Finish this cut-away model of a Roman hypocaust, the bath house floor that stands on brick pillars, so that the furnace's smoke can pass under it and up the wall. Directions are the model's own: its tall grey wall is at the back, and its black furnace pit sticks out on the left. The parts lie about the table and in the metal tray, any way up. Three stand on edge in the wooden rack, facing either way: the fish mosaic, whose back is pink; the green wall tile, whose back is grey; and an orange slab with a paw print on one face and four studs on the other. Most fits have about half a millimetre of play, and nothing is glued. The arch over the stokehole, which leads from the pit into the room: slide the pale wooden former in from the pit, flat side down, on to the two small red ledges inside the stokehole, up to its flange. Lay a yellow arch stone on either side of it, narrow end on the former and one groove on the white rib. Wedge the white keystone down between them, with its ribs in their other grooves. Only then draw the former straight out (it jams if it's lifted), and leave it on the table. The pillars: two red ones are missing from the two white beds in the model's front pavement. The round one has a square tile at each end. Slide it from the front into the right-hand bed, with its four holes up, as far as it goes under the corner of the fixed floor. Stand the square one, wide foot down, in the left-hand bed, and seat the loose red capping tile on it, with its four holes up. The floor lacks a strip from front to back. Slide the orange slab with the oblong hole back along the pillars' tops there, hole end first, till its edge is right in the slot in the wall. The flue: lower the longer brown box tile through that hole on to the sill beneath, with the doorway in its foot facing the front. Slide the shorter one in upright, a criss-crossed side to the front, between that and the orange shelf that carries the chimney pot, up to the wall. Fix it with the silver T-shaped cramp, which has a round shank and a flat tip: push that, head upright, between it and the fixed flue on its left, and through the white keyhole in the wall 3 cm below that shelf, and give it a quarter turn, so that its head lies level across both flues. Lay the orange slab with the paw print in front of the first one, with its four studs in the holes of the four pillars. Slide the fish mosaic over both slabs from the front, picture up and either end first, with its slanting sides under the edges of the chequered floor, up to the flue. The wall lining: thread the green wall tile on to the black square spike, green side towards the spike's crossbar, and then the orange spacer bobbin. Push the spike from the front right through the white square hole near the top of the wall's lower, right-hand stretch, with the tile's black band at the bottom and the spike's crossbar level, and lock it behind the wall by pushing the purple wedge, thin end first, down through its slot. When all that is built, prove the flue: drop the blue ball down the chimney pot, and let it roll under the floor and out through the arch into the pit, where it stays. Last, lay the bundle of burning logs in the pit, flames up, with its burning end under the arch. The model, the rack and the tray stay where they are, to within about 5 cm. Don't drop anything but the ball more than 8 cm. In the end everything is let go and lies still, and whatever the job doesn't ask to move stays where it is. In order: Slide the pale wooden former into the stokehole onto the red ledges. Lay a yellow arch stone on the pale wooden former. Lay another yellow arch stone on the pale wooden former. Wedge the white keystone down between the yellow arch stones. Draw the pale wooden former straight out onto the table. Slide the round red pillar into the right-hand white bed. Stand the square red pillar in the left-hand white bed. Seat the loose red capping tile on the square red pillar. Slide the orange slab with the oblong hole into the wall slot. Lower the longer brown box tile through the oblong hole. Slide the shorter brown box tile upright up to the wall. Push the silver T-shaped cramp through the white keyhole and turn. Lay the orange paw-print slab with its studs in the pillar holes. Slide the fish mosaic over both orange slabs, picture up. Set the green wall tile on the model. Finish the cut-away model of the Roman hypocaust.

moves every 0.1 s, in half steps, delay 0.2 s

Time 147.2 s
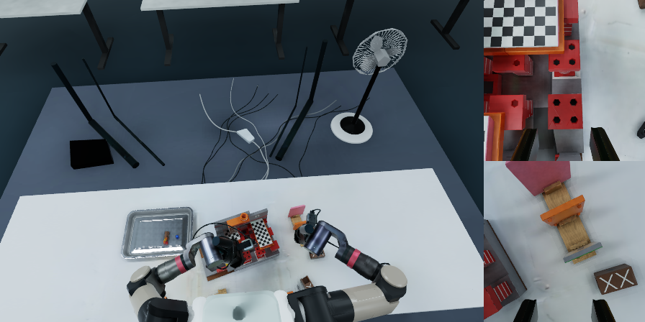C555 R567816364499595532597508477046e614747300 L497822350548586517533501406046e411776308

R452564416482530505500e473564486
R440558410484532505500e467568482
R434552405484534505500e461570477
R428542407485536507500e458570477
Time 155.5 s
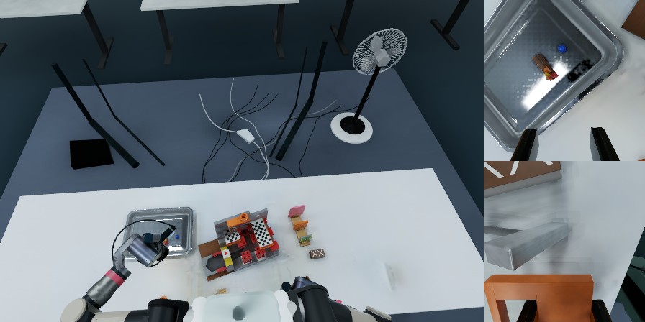C555 R549844301500600500523500403041e605768271 L404813356497594534576524439046e375747278

hold
hold
R496496506e500502506
R484488521500502504490e498506526
R469476546499504508490e494510552
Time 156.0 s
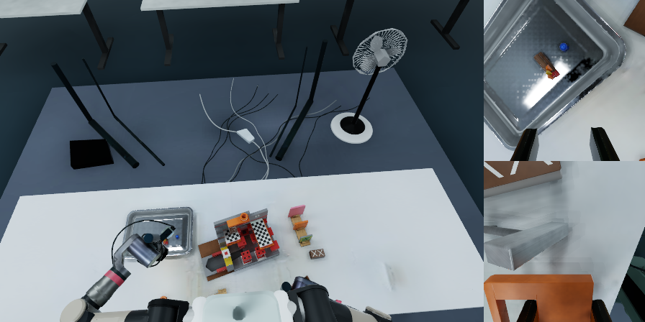C555 R549844301501600500523500403041e605768274 L404813356497594534575525439046e375746278

R459462565499502508490e491514578
R451448577501500508490e485510599
R446434580502498506490e480502611
R449422577500496504490e476492617
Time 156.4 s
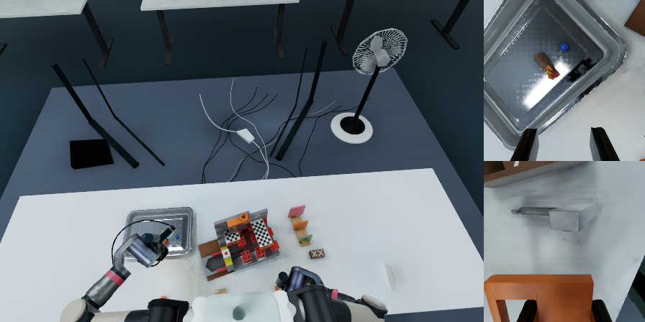C555 R542837311495600498520499402041e603769286 L404813356497594535576525439046e375746278

R451412569502492504490e472480616
R458410559504490502490e473470606
R468414550502490498490e471464596
R477424539502492496490e472464580
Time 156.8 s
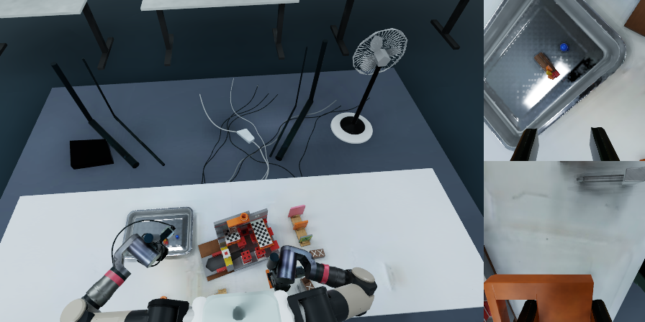C555 R532820324493600496524498403041e598767307 L404813356497594535576525439046e375746278

R484442529504494496490e480468557
R491464517504496498490e488478533
R495486508e495490514
R500496502
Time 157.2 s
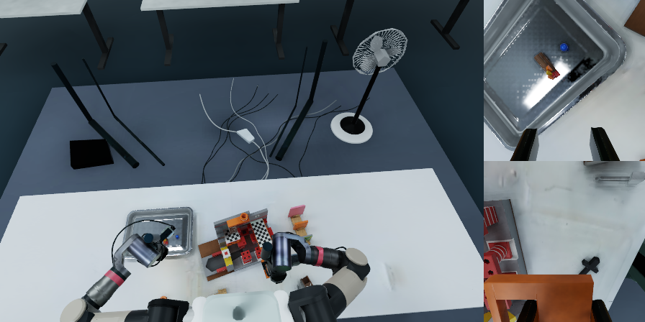C555 R529808329496600497528498404041e594761320 L404813356497594535576525439046e375746278

hold
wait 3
R493504508e496500506
R478512523498498502490e483502515
R459524541e466504528
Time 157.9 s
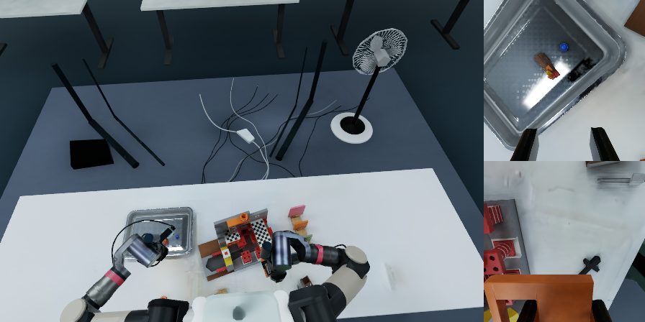C555 R529808330496600498528499404041e592760322 L404813356497594535576525439046e375746278

R446532556e451502541
R439538566500496500490e441498546
R439540572500494496490e435494548
R445540572502494494490e433490545
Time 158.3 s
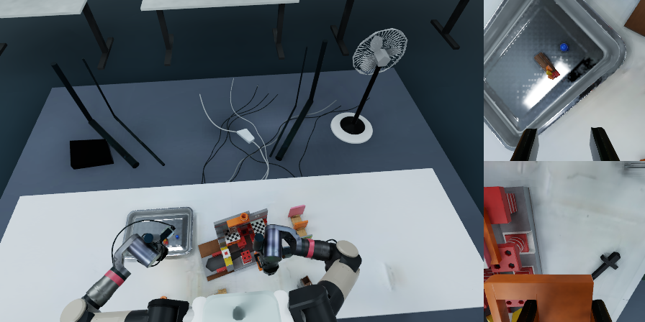C555 R519814340495600496530498405041e585760328 L404813356497594535576525439046e375746278

R453534567506496494490e439486538
R466524556506496494490e452486529
R480514535504496496490e469490518
R491504513e487496507
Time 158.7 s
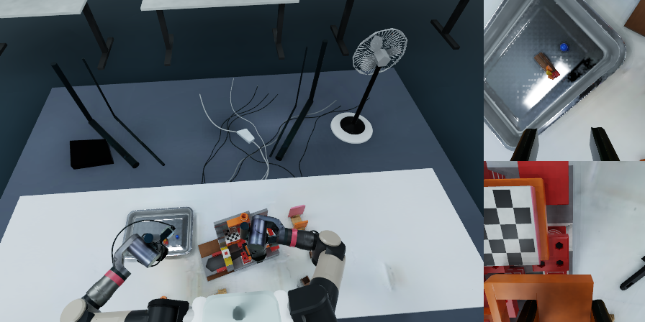C555 R510821354499600499533499406041e574758336 L404813356497594535576525439046e375746278

hold
hold
hold
hold
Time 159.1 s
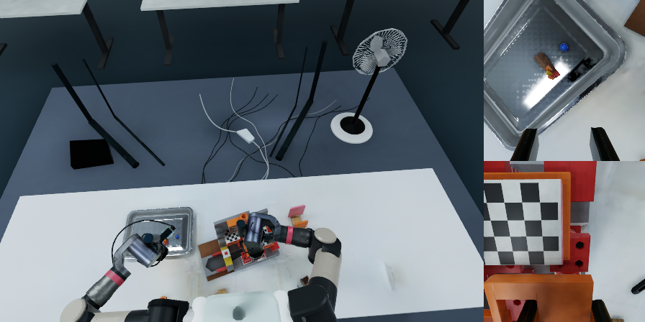C555 R509822356500600500534500406041e571758337 L404813356497594535576525439046e375746278

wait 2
R500508502
R498516502502500498490
R498516500
R498516498
R500520500e498494504
R500516498500502498490e498492506
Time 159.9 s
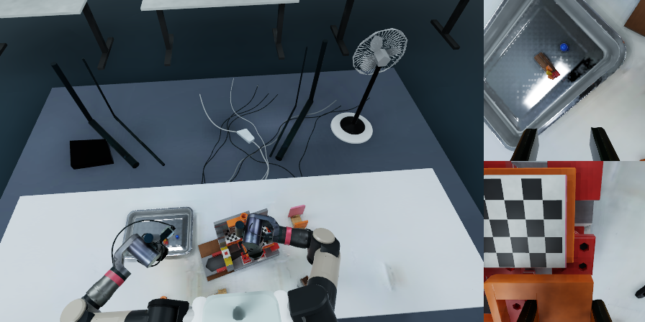C555 R508824356501600501534501406041e570758337 L404813356497594535576525439046e375746278

R504510502
R502510502
R500512500
R500512498
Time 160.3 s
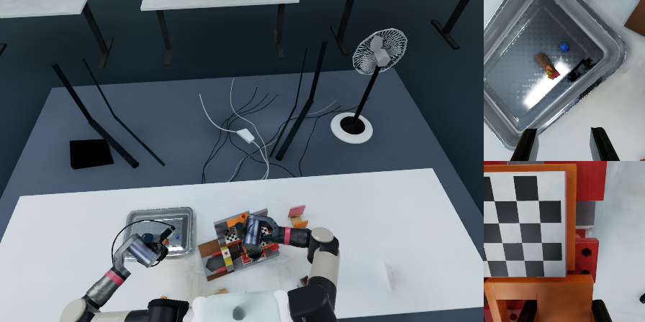C555 R509827357502600501533501406041e569758338 L404813356497594535576525439046e375746278

R504508502
R506506506
R503504510
R499502512
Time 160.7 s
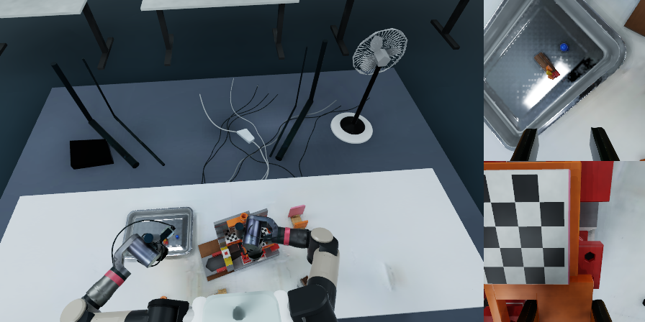C555 R509828357502600501533501406041e569758338 L404813356497594535576525439046e375746278

R499500512
R499500512
R499500512
R499500512
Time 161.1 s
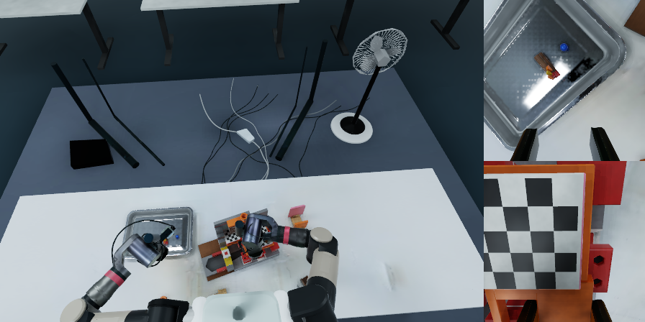C555 R508829359502600501533500406041e568758338 L404813356497594535576525439046e375746278

R499500510
R499500510
R499500508
R499500508
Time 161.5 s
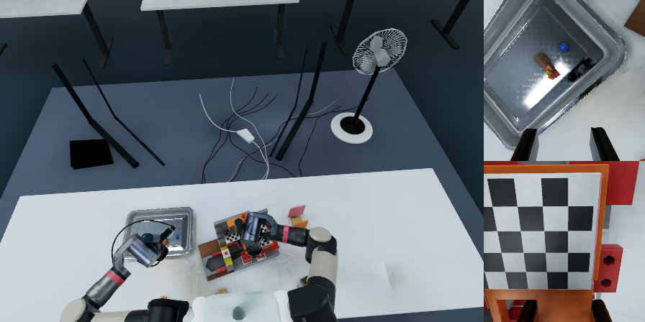C555 R508829360502600501533500406041e567758338 L404813356497594535576525439046e375746278

R499500508
R499500508
R500500506
R500500506
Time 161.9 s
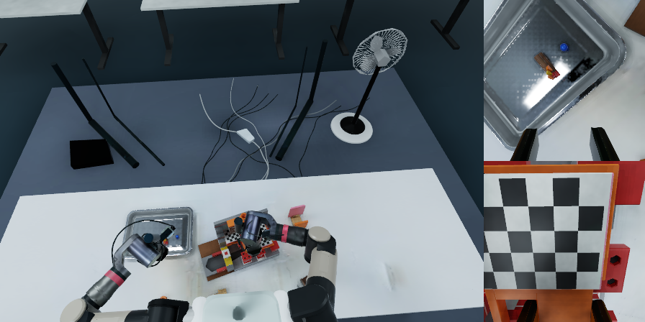C555 R507829362502600501533500406041e567757339 L404813356497594535576525439046e375746278

R500500506
R500500506
R500500506
R500500506
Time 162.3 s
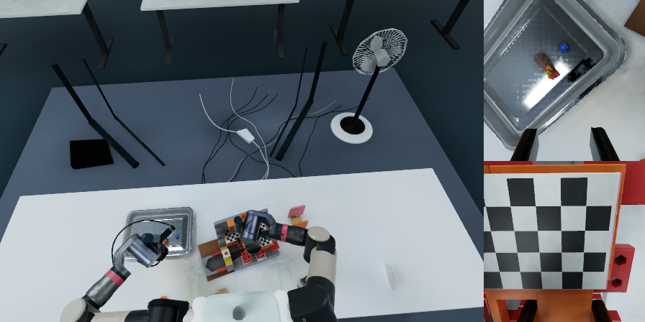C555 R507829362502600501533500406041e566757339 L404813356497594535576525439046e375746278

R499500508
R500500506
R500500506
R500502506
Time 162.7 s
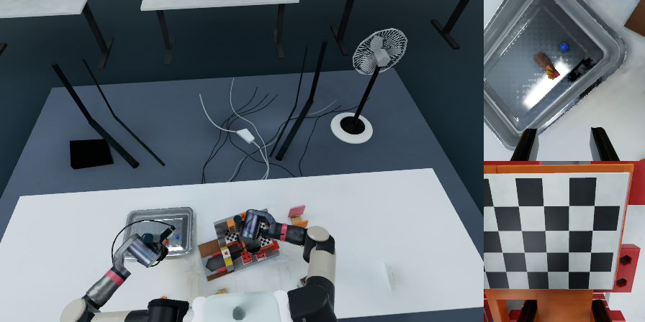C555 R507829363502600501533500406041e566757339 L404813356497594535576525439046e375746278

R500502504
hold
hold
hold
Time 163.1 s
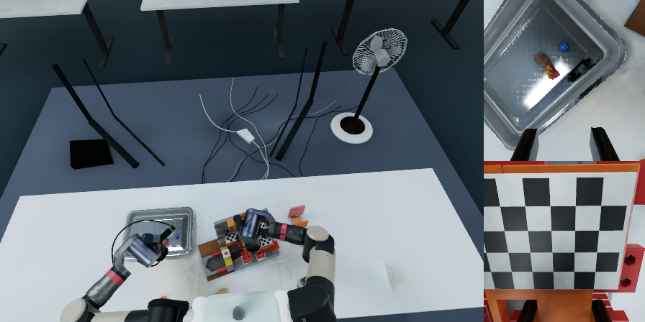C555 R507829364502600501533500406041e565757339 L404813356497594535576525439046e375746278

hold
R500500500500500500514
R500500500500500500508
R500500500500500500507
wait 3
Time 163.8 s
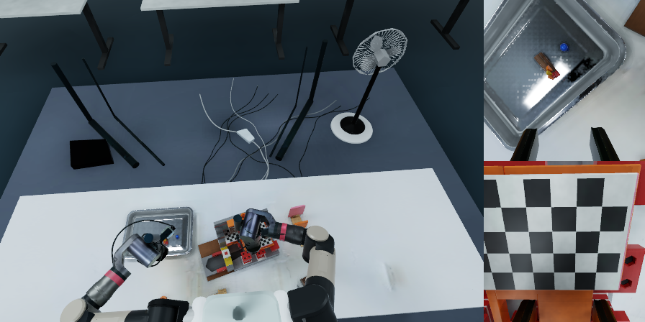C555 R507829364502600501533501406047e565757339 L404813356497594535576525439046e375746278

R500492500
R500484500
R500478500
R500478500
R500486500
R502494494
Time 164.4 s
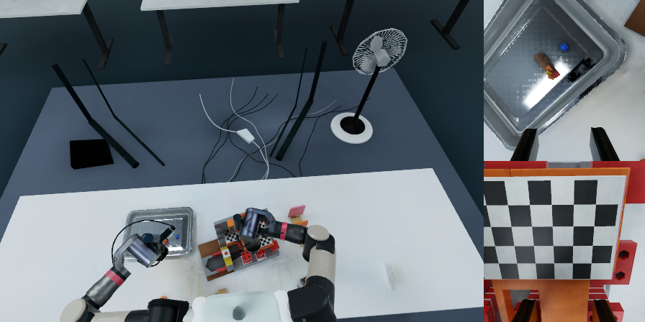C555 R506825364502600501533500406047e566756340 L404813356497594535576525439046e375746278

R505498486
R509500481
R511502481
R509502481
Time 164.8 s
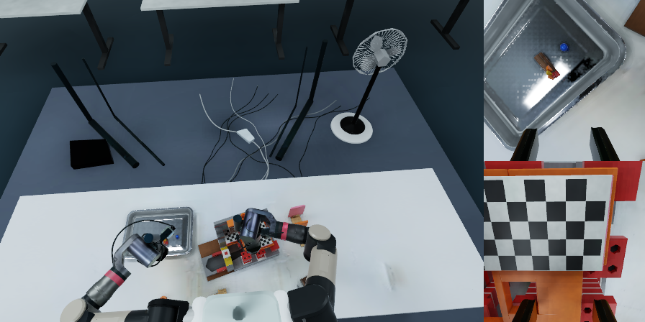C555 R507824362501600501533501406047e567756339 L404813356497594535576525439046e375746278

R507502486
R507502486e510490503
R509500483e512490503
R507498482
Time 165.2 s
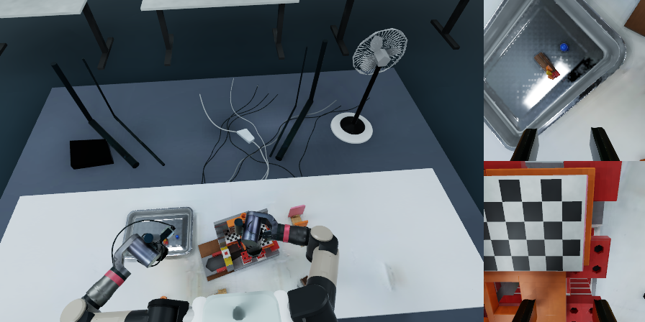C555 R508825358501600501533500406047e569756339 L404813356497594535576525439046e375746278

R507500482
R509502481
R509502487
R509500487
